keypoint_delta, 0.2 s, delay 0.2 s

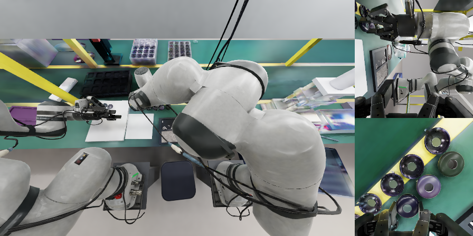R -175 699 404, 0 100 -1, 74 0 -67, 43. L -357 540 261, 100 0 -2, 0 -100 1, 62. Camera 718, 1 91 41, 100 -1 0

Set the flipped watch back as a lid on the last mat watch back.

R501494500491499507508499492 L500500500500495500500504500
